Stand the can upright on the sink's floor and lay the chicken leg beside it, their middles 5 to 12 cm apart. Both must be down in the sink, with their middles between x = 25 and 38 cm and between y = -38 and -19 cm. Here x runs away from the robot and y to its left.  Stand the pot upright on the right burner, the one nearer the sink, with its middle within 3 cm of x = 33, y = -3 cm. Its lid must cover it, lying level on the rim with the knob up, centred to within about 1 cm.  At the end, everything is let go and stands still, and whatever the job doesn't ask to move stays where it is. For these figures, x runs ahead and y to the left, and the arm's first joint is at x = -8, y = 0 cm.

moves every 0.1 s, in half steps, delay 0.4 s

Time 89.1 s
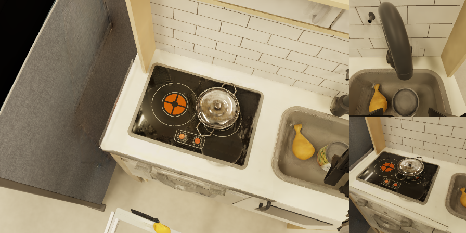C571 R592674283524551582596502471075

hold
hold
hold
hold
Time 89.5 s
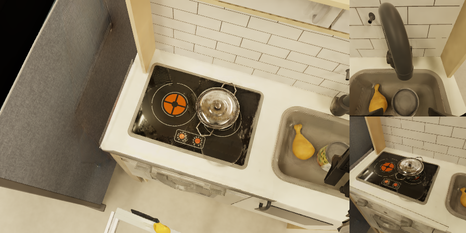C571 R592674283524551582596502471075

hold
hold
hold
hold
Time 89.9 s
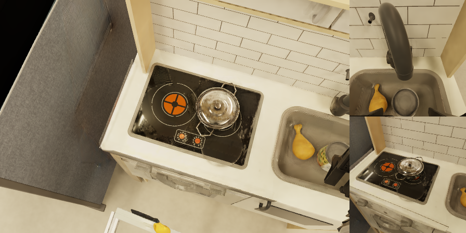C571 R592674283524551582596502471075

hold
hold
hold
hold
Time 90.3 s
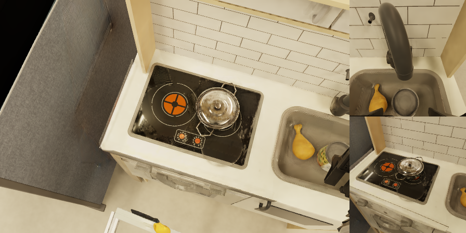C571 R592674283524551582596502471075

done
